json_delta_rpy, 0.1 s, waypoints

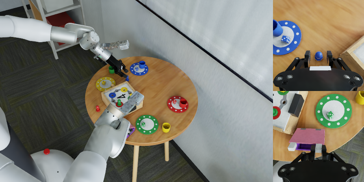R 461 -159 82, 38 27 -89, 37 -92 -12, 12. L 629 154 64, 53 -37 -77, -57 -82 0, 32. Camera 223 -614 911, 35 56 -75, 86 -51 2

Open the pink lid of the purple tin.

{"right": {"position": {"x": 19.2, "y": 6.0, "z": 12.2}, "rotation": {"roll": -3.8, "pitch": 12.4, "yaw": -0.7}, "grip": 0.00}, "left": {"position": {"x": -0.3, "y": 0.1, "z": -0.2}, "rotation": {"roll": 0.0, "pitch": -0.2, "yaw": 0.0}, "grip": 0.48}}
